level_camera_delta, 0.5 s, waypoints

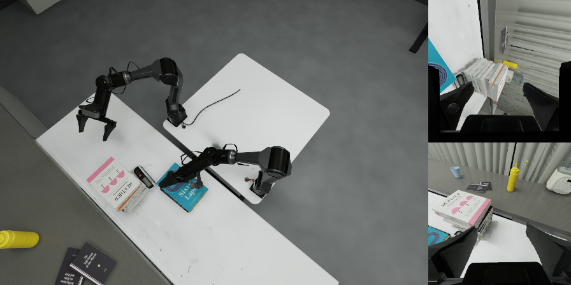R -509 899 420, -32 53 -79, -94 -8 33, 98. L -187 946 221, -85 32 -42, -20 -93 -30, 99. Camera 1181, 0 92 39, 100 0 0

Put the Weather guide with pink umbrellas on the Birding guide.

R511508500494492492501 L505508494500500498501
